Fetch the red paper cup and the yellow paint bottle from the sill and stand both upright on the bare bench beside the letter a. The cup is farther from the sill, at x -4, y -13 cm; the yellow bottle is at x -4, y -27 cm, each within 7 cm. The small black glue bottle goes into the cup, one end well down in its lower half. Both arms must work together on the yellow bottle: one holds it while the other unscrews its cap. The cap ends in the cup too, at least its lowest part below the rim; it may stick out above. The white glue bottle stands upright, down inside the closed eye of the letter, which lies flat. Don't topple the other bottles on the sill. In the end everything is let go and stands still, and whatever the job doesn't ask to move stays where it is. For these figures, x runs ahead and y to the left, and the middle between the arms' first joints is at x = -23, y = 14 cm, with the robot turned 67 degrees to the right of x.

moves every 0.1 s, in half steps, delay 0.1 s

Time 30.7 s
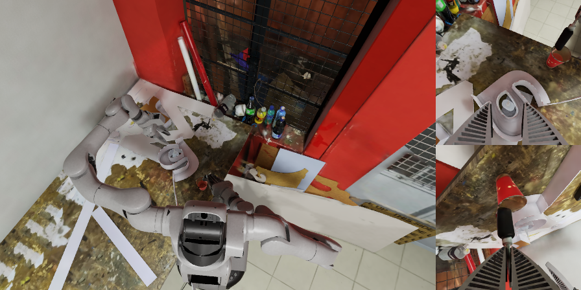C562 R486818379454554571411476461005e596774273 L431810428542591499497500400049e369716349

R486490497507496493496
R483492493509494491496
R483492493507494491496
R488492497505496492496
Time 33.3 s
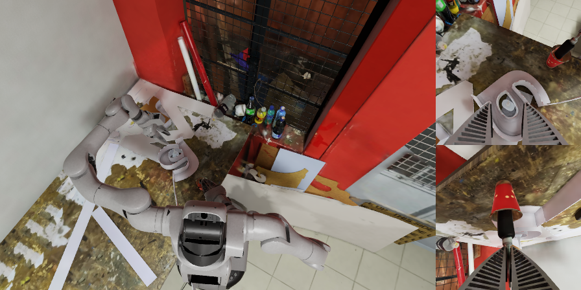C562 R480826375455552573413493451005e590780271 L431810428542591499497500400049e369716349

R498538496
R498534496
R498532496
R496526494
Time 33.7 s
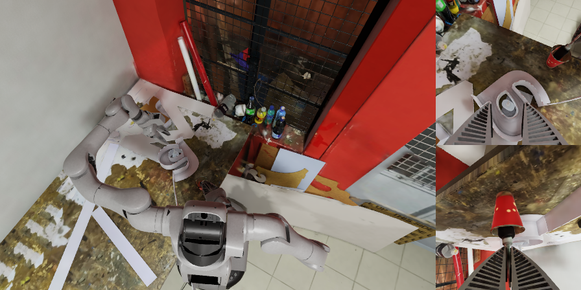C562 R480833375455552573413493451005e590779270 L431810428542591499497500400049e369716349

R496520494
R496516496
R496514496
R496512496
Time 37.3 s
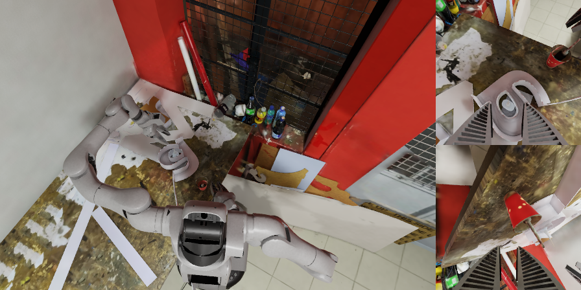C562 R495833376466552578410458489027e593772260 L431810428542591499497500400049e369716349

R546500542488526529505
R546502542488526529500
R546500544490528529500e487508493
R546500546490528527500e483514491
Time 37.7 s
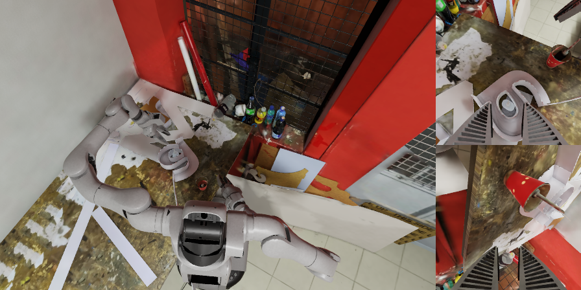C562 R506832386471552581422438512033e593772261 L431810428542591499497500400049e369716349

R542504543488526529500
R540504547490526531500
R542504549492528529506
R542502551492528529506
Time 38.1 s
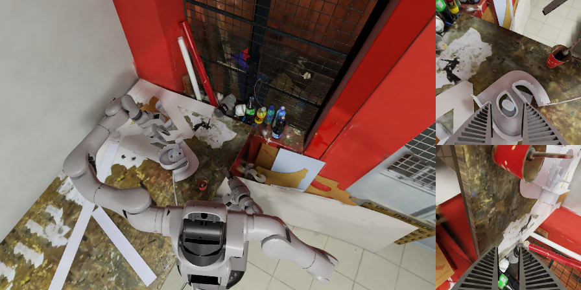C562 R514833394475552581438427528034e590774261 L431810428542591499497500400049e369716349

R542500553492528531505
R542502553492528531500
R540502553494528531500
R541504555494526531500
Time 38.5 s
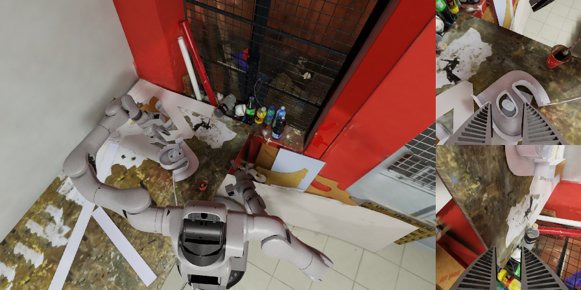C562 R522834404480552583462418543039e585780262 L431810428542591499497500400049e369716349

R541504555494526531500
R539504555496528530500e451538514
R539504555496528530505e445540516
R537506555494528531505
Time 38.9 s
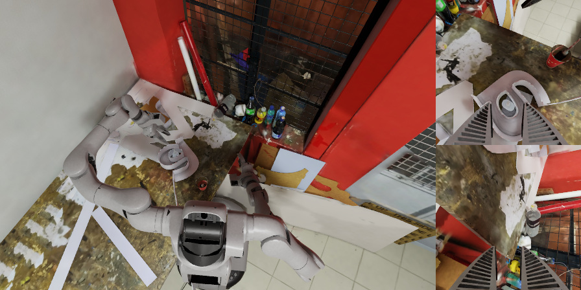C562 R531836416485552584493415552041e576787266 L431810428542591499497500400049e369716349

R537506557494528531505
R537508557497528532500
R537508555497528532500
R535508555497528532500
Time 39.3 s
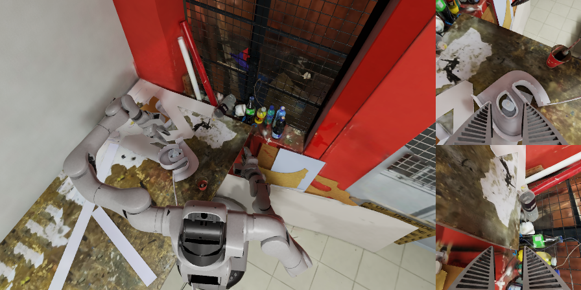C562 R537838426489552585518417553046e568793271 L431810428542591499497500400049e369716349

R533506560499528532500
R533508560499526532500
R533508558499526532506
R533508558501528532506
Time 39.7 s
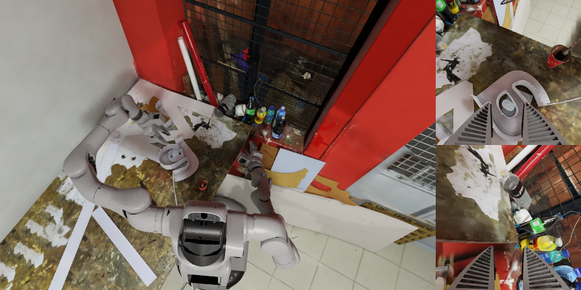C562 R545840437494552585546426549047e557798279 L431810428542591499497500400049e369716349

R529510558501528532505
R529512558501526532500
R527510560501526532500
R527512560501526532500
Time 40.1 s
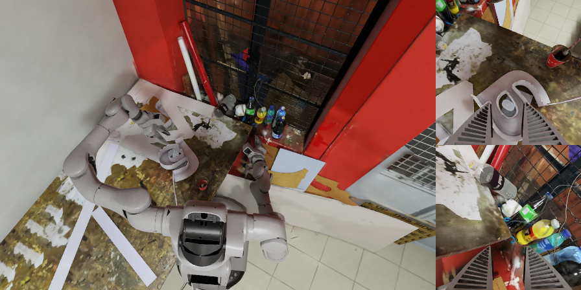C562 R551843448499551586569439538052e547800289 L431810428542591499497500400049e369716349

R525512560501526534500
R523512560503526534500
R519510561503526532506
R517510561503526532506
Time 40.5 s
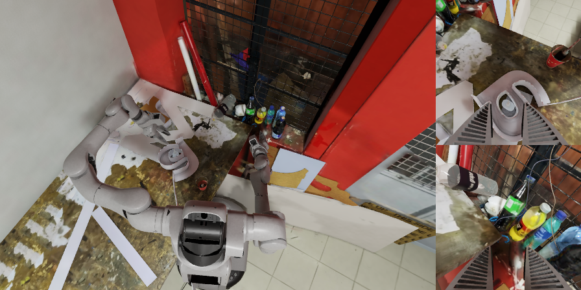C562 R558847459504551586587456522054e538799302 L431810428542591499497500400049e369716349

R517512563503526534505
R515514563505526534500
R511508559506522530500
R504506552504518526500
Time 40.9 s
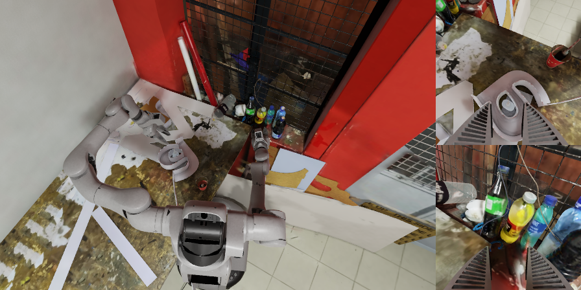C562 R563851470509551586597477504059e531796316 L431810428542591499497500400049e369716349

R503504542504516522500
R498498526503508512500e506492524
R498498522503506510500e511496517
R510504519501508510500
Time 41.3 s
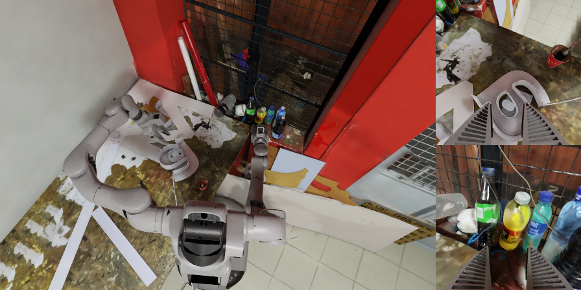C562 R564852477510550586599489494059e529792324 L431810428542591499497500400049e369716349

R508502519503508510500
R502498520503506508500
R501500516503506508500
R501498514503504508500
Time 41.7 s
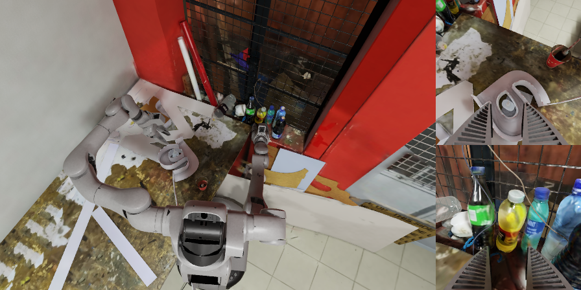C562 R566853480512551585599495489059e529791328 L431810428542591499497500400049e369716349

R501498514502504506500e513498509
R501498514502504506500e515500509
R507500511500504504500
R503498508
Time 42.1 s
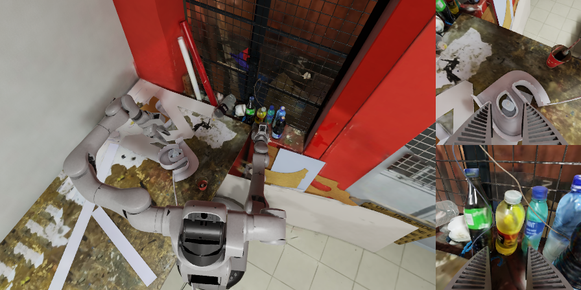C562 R566854483513551585599499486059e531790330 L431810428542591499497500400049e369716349

R500496504
hold
hold
R501504510
R502508520
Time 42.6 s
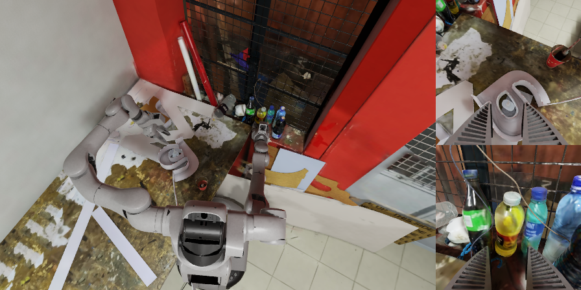C562 R566854483513551585599499486059e531789332 L431810428542591499497500400049e369716349

R505508536
R510508545
R510504547
R510498545
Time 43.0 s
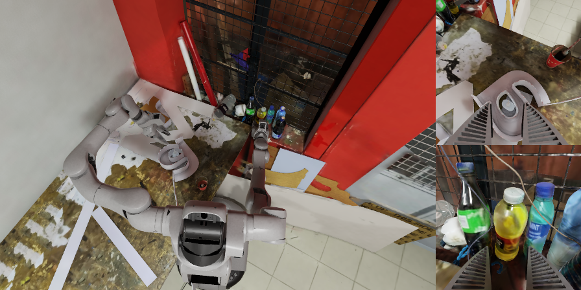C562 R567858490513551585599500486059e533784340 L431810428542591499497500400049e369716349

R510496543
R509494541
R507492532
R506490526
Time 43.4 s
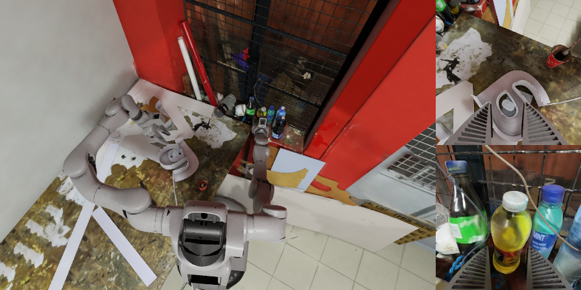C562 R568858497513551585599500486059e536778349 L431810428542591499497500400049e369716349

R505492516
R505492512
R504496506
R504496504
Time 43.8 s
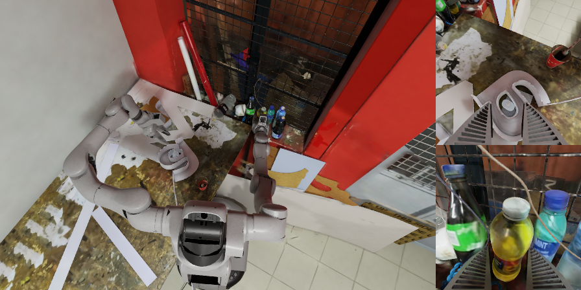C562 R568858499513551585599499486059e537775353 L431810428542591499497500400049e369716349

R504496502
R502496502
hold
hold
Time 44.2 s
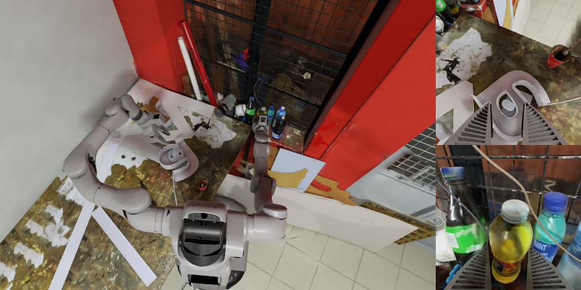C562 R568857500513551585599500486059e537774353 L431810428542591499497500400049e369716349

R502500500500500500460
R500500500500500500460
R500500500500500500460
R498500500500500500460
